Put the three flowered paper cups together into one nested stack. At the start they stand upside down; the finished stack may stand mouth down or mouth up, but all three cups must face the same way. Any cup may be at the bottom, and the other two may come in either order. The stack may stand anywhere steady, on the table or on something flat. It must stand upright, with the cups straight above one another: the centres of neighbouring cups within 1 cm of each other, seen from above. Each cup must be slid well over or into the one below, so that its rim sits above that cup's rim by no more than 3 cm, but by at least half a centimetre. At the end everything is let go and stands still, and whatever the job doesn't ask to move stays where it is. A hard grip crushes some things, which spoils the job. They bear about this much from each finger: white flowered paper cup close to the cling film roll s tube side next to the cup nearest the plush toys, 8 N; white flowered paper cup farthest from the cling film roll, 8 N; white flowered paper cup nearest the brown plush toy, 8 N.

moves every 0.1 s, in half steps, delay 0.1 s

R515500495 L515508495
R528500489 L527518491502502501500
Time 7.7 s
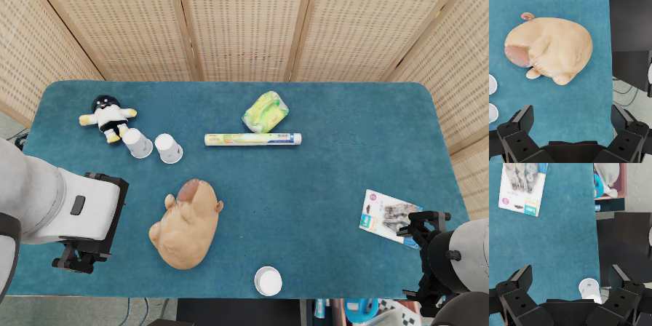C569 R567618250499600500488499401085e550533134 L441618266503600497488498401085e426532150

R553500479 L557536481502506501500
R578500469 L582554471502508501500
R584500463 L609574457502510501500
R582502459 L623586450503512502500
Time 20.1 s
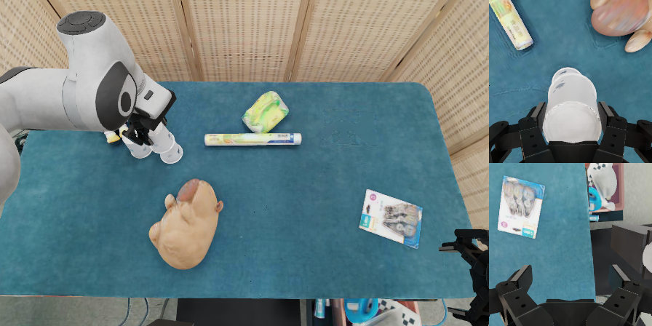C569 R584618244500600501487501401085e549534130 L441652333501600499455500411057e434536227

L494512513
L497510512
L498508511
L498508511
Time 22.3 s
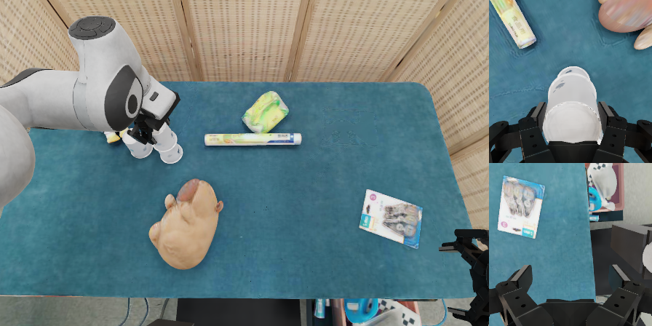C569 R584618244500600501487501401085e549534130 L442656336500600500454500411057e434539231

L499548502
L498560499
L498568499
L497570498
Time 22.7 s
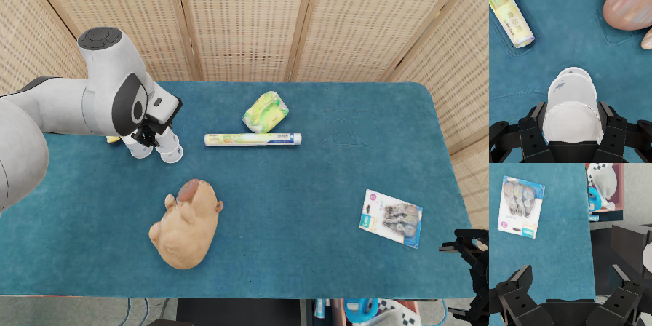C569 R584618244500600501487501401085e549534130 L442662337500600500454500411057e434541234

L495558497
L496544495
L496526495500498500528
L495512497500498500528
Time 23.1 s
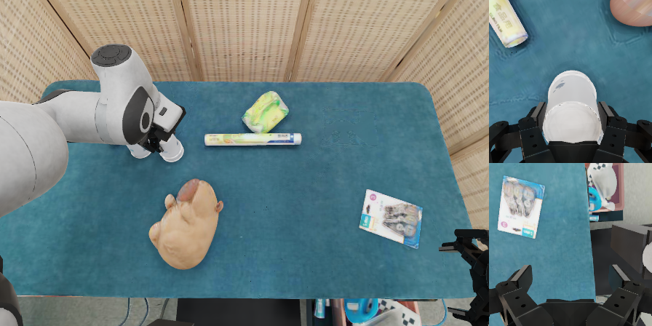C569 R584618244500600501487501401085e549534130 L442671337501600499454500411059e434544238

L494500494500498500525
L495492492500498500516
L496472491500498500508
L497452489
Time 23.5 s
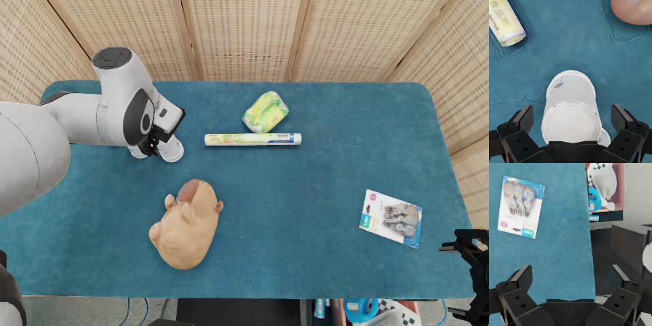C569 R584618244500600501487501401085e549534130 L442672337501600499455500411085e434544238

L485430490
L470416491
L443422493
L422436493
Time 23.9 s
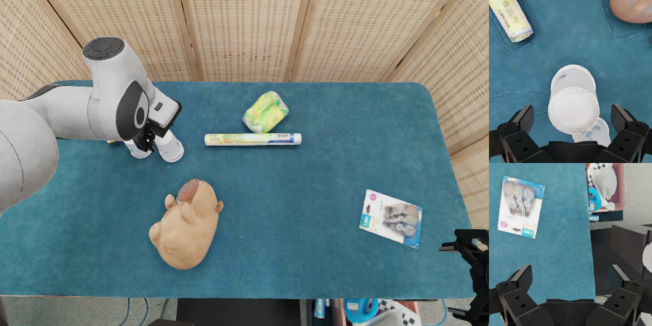C569 R584618244500600501487501401085e549534130 L440665338500600501456501410085e433543236

L401466497
L392492499
L404514499496504500500
L422526501496504500500
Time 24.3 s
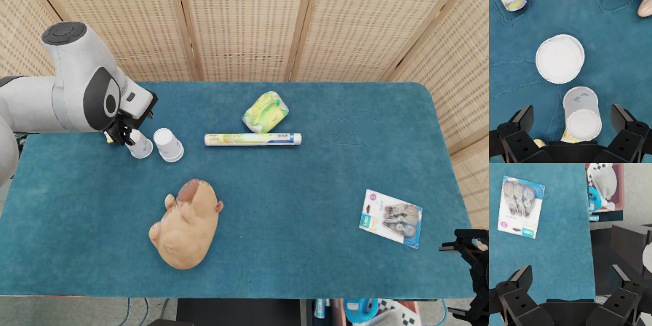C569 R584618244500600501487501401085e549534130 L425660340500600502457501410085e429541234

L448528503496504500500
L468528506497504498500
L484518507497506498500
L494508506
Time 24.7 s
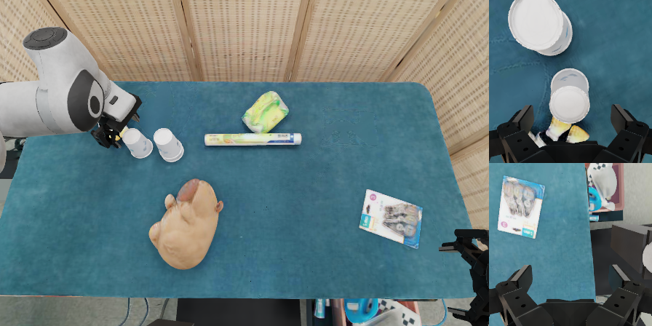C569 R584618244500600501487501401085e549534130 L416664339499600500457499410085e426543236

L498502503
hold
hold
hold
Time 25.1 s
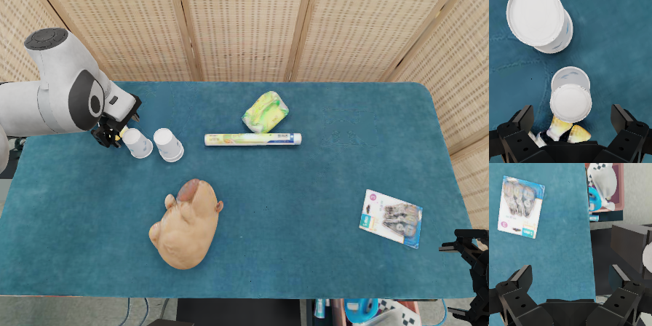C569 R584618244500600501487501401085e549534130 L416664340499600500456499410085e426544237

hold
hold
hold
L504500498
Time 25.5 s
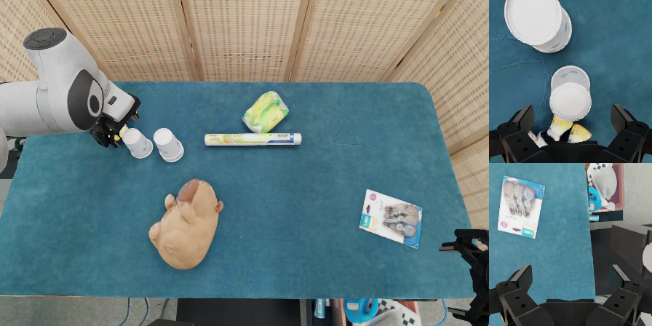C569 R584618244500600501487501401085e549534130 L415664340499600500455499411085e426544237

L506500499
L506500499
hold
hold
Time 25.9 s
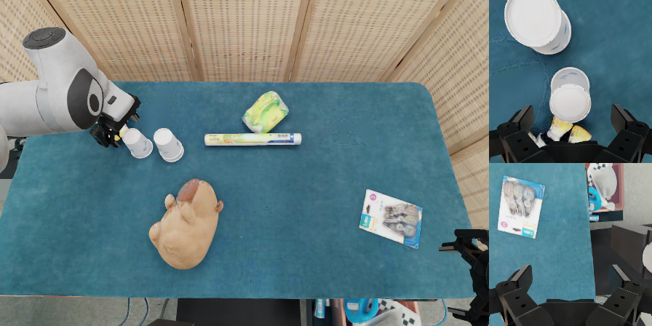C569 R584618244500600501487501401085e549534130 L416664340500600499455499411085e426544237

hold
hold
hold
hold
hold
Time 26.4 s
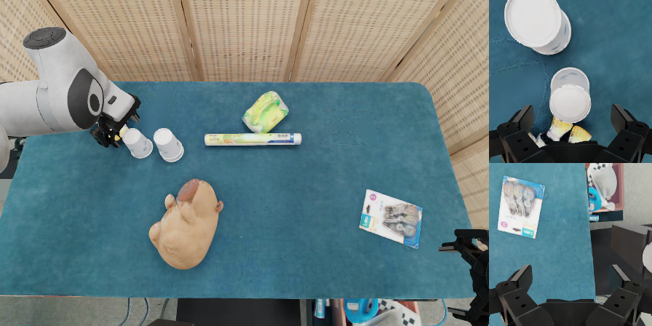C569 R584618244500600501487501401085e549534130 L416664340500600499455499411085e426544237

hold
L501508503500498500489
L504518505500498500489
L504532505500498500492
L503544507
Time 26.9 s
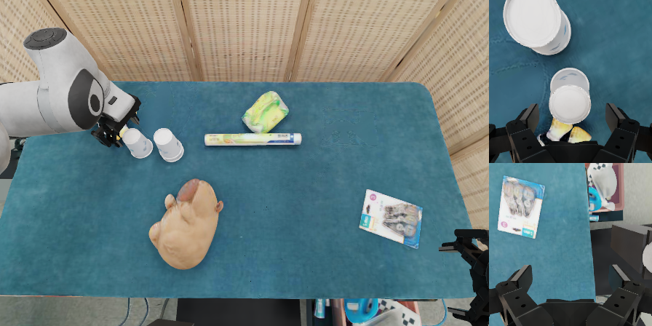C569 R584618244500600501487501401085e549534130 L416665340500600498455499411074e426544238

L504548509
L503546511
L501538513
L501528513506498501500
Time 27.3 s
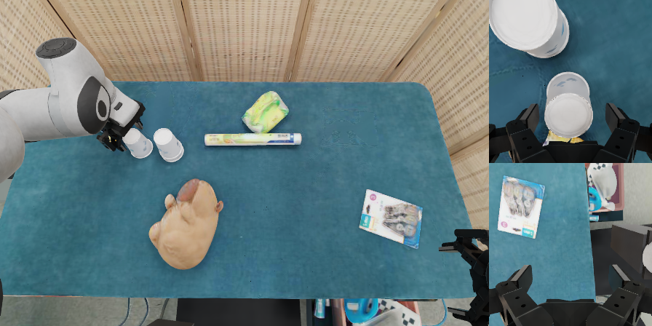C569 R584618244500600501487501401085e549534130 L416672339500600497455497411074e426547240

L501518513507498500483
L500510512507498500483
L501508510506498501487
L501508510
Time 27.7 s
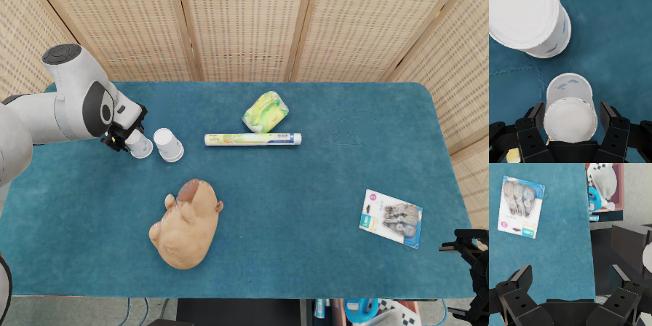C569 R584618244500600501487501401085e549534130 L416675340500600497455498411059e426548242

L500518507
L499528509
L499532509
L500532507
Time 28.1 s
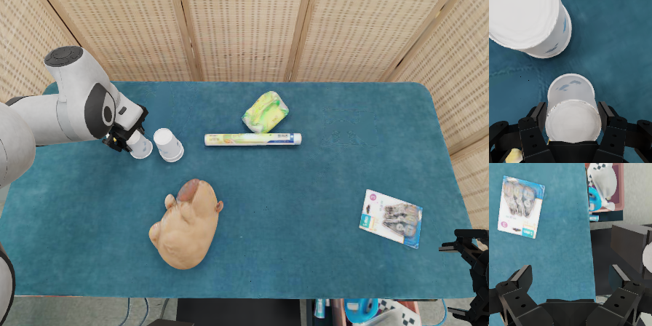C569 R584618244500600501487501401085e549534130 L416676340500600497455498411057e426549242

L499524509
L499518509
L499502506
L497486505
L497458505
L497430505
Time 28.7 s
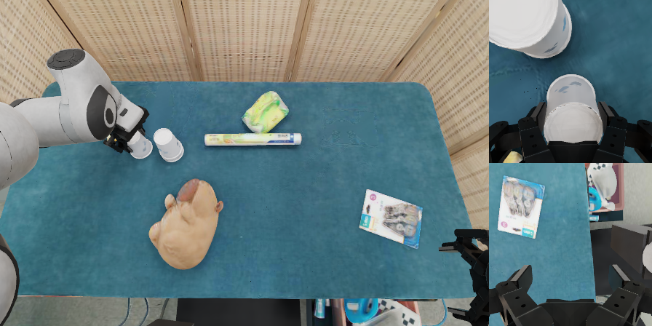C569 R584618244500600501487501401085e549534130 L416677340500600498455498411057e426549243

L506388499
L514356492
L537348486
L558356479
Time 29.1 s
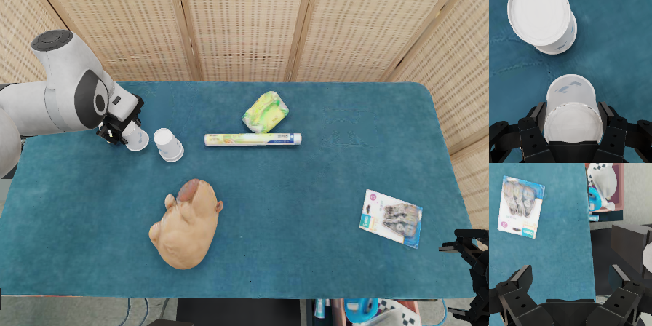C569 R584618244500600501487501401085e549534130 L417665342500600499454499411057e427545239

L584390475
L603422470
L603460470
L595486470
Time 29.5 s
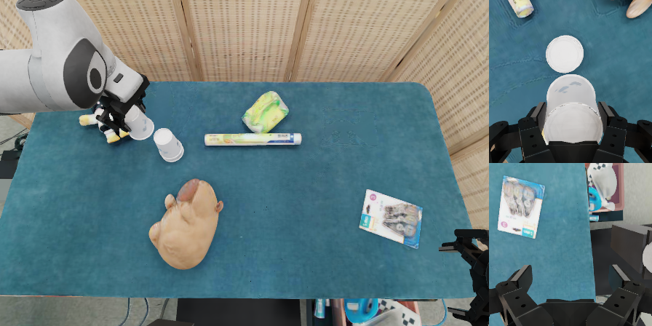C569 R584618244500600501487501401085e549534130 L429647341501600500454500411057e430539231

L567502471
L543508473
L517504477501496503500
L500500481502496504500
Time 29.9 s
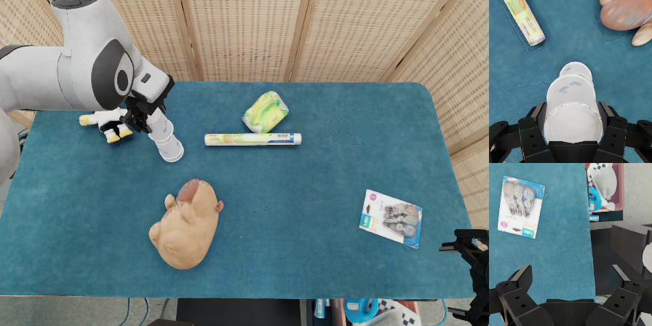C569 R584618244500600501487501401085e549534130 L442647340502600499453500412057e433538230

L493498484502496504500
L492498486502494504500
L492496486502494504500
L492496486502496504500
L492496486502496504500
L492496486502496504500
L492496486502496504500
L492496486502496504500
L492496486502496504500
L494496487502496504500
L495496490
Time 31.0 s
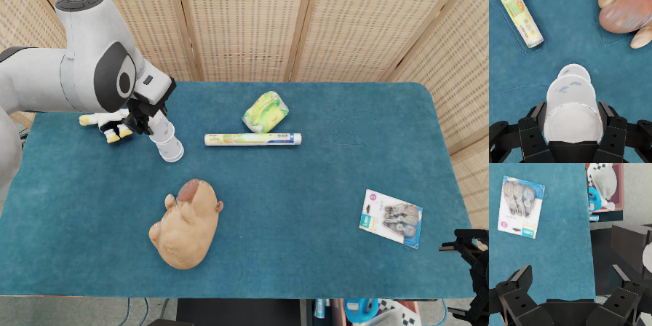C569 R584618244500600501487501401085e549534130 L442648338501600498454499411057e434538230

L499496494
hold
hold
hold
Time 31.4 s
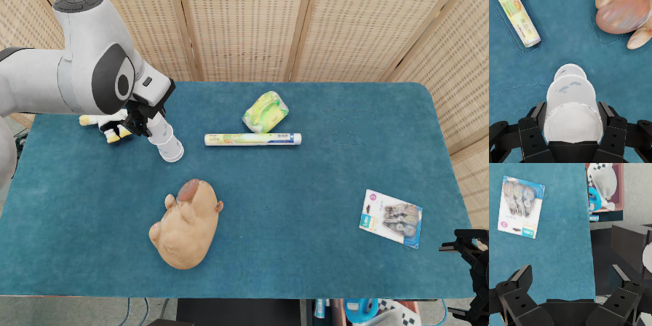C569 R584618244500600501487501401085e549534130 L441647337501600498455498411057e433537228

hold
hold
hold
hold
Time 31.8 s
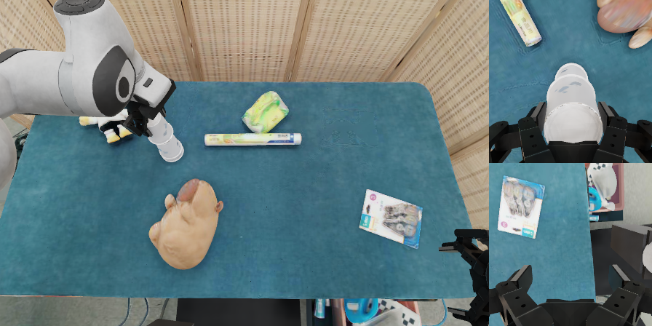C569 R584618244500600501487501401085e549534130 L441647337500600499455499411057e433537228

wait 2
L504504498
L507508493
L507514493
L506518494
L502520497
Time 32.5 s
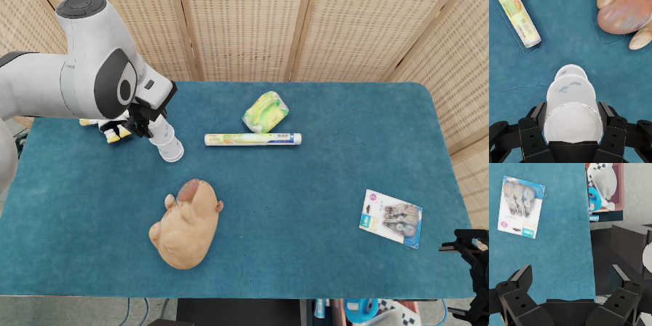C569 R584618244500600501487501401085e549534130 L442648337500600499455499411057e433537228

L501522498
L501518503
L501514503
L501510506
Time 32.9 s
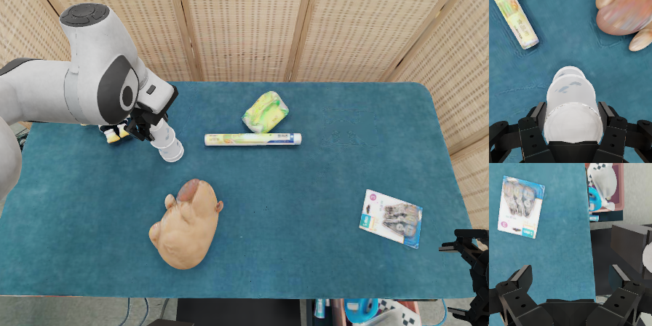C569 R584618244500600501487501401085e549534130 L442650336500600499455500411057e433537228

L500508507
L500508507
L500508507
L500508507
L500508507
L500508507
L500506507
L500506507
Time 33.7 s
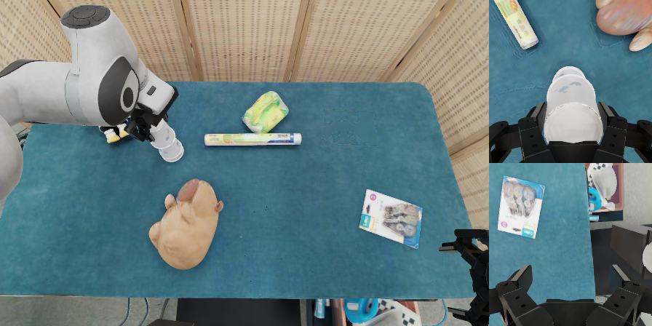C569 R584618244500600501487501401085e549534130 L442651336500600499455500411057e433537228

L500502507
L500500507
L500498507
L500498507
L500498507
L500498507
L501498506
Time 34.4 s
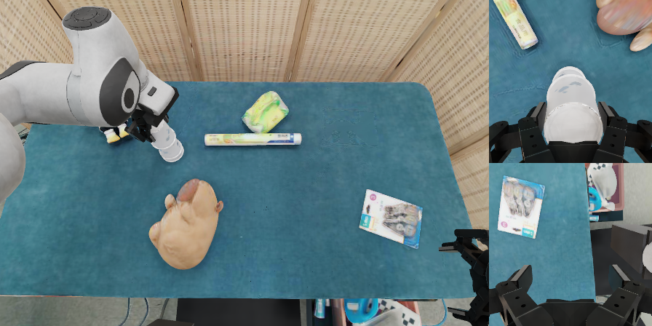C569 R584618244500600501487501401085e549534130 L442652336500600499455500411057e433537229

L500500504
hold
hold
hold
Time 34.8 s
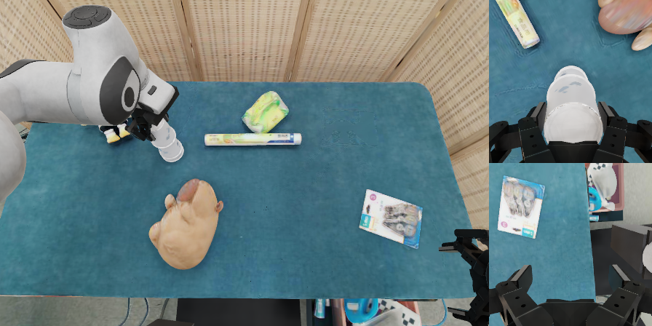C569 R584618244500600501487501401085e549534130 L442652337500600500455500411057e433538229

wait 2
L501510498
L501522498
L501542498
L501558498
L500566500
L501568498
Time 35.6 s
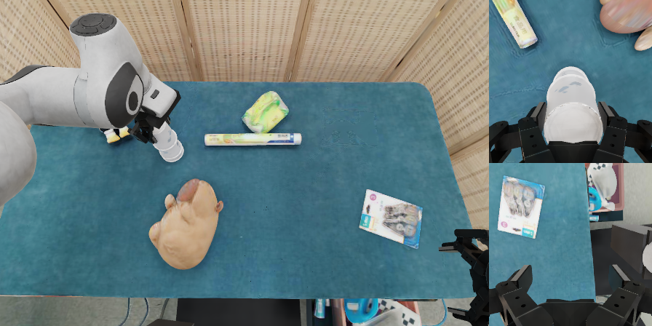C569 R584618244500600501487501401085e549534130 L442657337500600499455499411057e434539232

L500556496
L500542496
L501524494502500501528
L500512493502500501528
